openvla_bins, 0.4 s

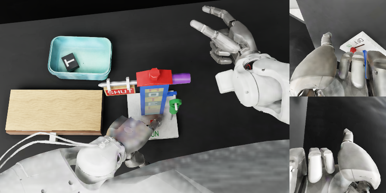R 128 -176 782, -92 -36 17, -34 48 -80, 95, tips -62 -45 198, -63 -160 196, -24 -79 96, -4 -83 91, 16 -88 80. L 9 128 834, 26 34 90, 19 -94 30, 95, tips -57 43 199, -60 155 197, -25 76 99, -5 79 94, 14 82 84. Camera 871, 0 -31 -95

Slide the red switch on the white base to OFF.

128 128 128 128 128 128 255 128 128 128 128 128 128 128 128 128 128 128 128 128 128 128 111 129 128 128 128 128 255 128 128 128 128 128 128 128 128 128 128 128 128 128 128 128
